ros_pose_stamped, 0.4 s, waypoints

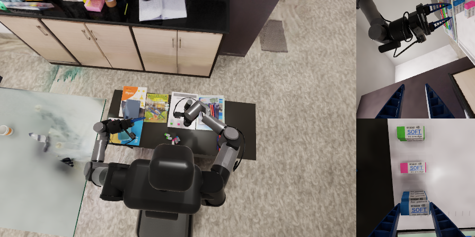R 421 -87 65, 1 15 -99, 100 -2 0, 43. L 368 208 219, 37 -93 1, 36 13 -92, 29. Camera 63 -47 1266, 30 2 -95, 10 -100 1
right_pose: {position: {x: 0.4211, y: -0.0870, z: 0.0653}, orientation: {x: -0.710, y: -0.700, z: -0.057, w: 0.053}}
right_gripper: {position: 0.0432}
left_pose: {position: {x: 0.3684, y: 0.2080, z: 0.2194}, orientation: {x: 0.005, y: 0.704, z: -0.658, w: 0.268}}
left_gripper: {position: 0.0291}

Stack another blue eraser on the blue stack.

right_pose: {position: {x: 0.4198, y: -0.0869, z: 0.0552}, orientation: {x: -0.710, y: -0.700, z: -0.055, w: 0.053}}
right_gripper: {position: 0.0326}
left_pose: {position: {x: 0.3683, y: 0.2080, z: 0.2192}, orientation: {x: 0.005, y: 0.704, z: -0.658, w: 0.268}}
left_gripper: {position: 0.0298}
